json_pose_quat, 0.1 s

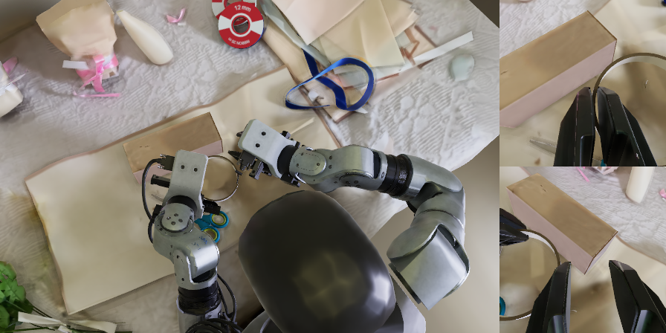R 325 -55 130, 76 42 -49, 55 -82 15, 27. L 329 29 100, 65 -49 -59, -65 -75 -9, 5. Camera -2 105 961, 32 -18 -93, -49 -87 0
{"right": {"position": [0.325, -0.055, 0.130], "rotation": [0.083, -0.815, -0.287, -0.497], "gripper": 0.027}, "left": {"position": [0.329, 0.029, 0.100], "rotation": [0.119, 0.826, -0.332, 0.439], "gripper": 0.005}}

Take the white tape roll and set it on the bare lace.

{"right": {"position": [0.321, -0.055, 0.130], "rotation": [0.084, -0.818, -0.273, -0.500], "gripper": 0.026}, "left": {"position": [0.334, 0.017, 0.105], "rotation": [0.120, 0.821, -0.336, 0.446], "gripper": 0.000}}
